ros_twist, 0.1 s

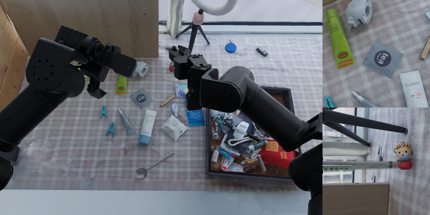R 691 -70 190, 84 13 -52, -15 99 2, 12. L 574 152 199, 32 -6 -95, -87 38 -32, 108. Camera 155 3 863, 42 -2 -91, -1 -100 2

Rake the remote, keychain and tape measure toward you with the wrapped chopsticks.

right_twist: {linear: {x: -0.033, y: -0.002, z: 0.007}, angular: {x: 0.00, y: 0.00, z: 0.00}}
right_gripper: {position: 0.000}
left_twist: {linear: {x: 0.000, y: 0.000, z: 0.000}, angular: {x: 0.00, y: 0.00, z: 0.00}}
left_gripper: {position: 0.108}
